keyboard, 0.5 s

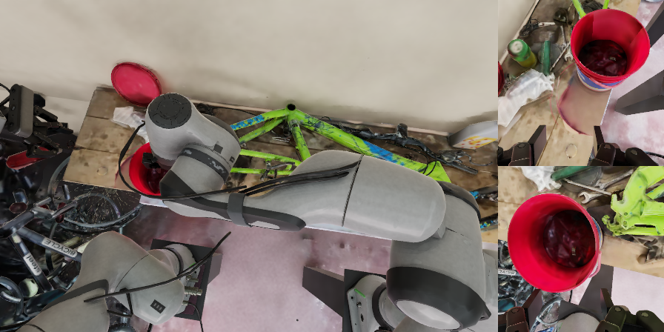R -218 715 209, -25 97 0, 97 25 3, 68. L -517 690 287, 40 91 7, 20 -1 -98, 55. Camera 1007, 0 96 29, 100 0 0

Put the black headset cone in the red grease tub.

R> d1 s1 x1
